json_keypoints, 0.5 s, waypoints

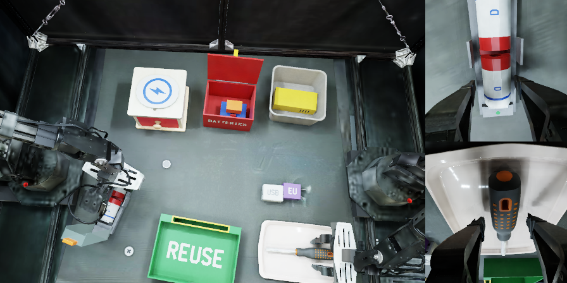R -195 -271 26, 1 34 -94, -100 4 1, 49. L -35 254 30, -16 5 -99, 31 95 0, 46. Camera -182 12 923, 30 0 -95, 4 -100 1
{"right": {"points": [-196.0, -312.0, 138.5, -160.4, -272.7, 25.4, -229.6, -269.7, 25.9]}, "left": {"points": [-15.2, 247.4, 148.5, -24.7, 285.1, 30.2, -44.9, 222.2, 30.2]}}

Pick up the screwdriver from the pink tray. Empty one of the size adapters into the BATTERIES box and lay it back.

{"right": {"points": [-194.6, -312.0, 135.0, -158.8, -272.6, 22.1, -227.6, -269.7, 22.3]}, "left": {"points": [-16.0, 249.0, 147.9, -25.6, 287.5, 29.9, -46.0, 224.1, 29.6]}}
